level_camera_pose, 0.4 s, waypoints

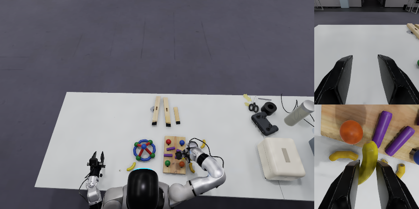R 172 1096 336, -3 100 3, -24 -3 97, 19. L -325 1049 343, -1 17 99, 100 -1 1, 33. Camera 1184, 0 84 54, 100 0 0
R543774334497600503476497597019 L419762336499517599600499501033

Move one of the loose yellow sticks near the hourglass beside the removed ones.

R559779338501600506477495597000
